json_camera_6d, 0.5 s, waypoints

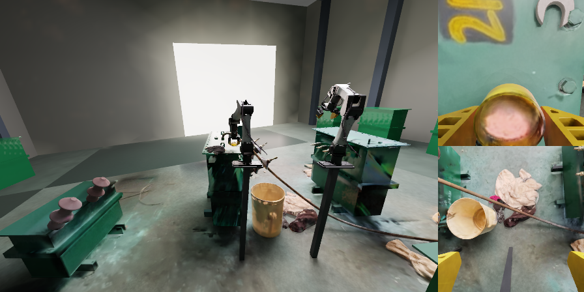R 867 -235 1271, 0 71 70, 100 3 -2, 94. L 137 -18 1431, 3 86 51, 100 0 -5, 51. Camera 457, 0 -96 -30
{"right": {"position": [0.867, -0.235, 1.271], "rotation": [0.035, -0.703, 0.711, 0.999, 0.026, -0.024], "gripper": 0.094}, "left": {"position": [0.137, -0.018, 1.431], "rotation": [0.045, -0.512, 0.858, 0.999, -0.003, -0.054], "gripper": 0.051}}

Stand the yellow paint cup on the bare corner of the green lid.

{"right": {"position": [0.867, -0.235, 1.271], "rotation": [0.035, -0.703, 0.710, 0.999, 0.026, -0.023], "gripper": 0.094}, "left": {"position": [0.141, 0.013, 1.438], "rotation": [0.023, -0.527, 0.850, 1.000, 0.007, -0.023], "gripper": 0.040}}
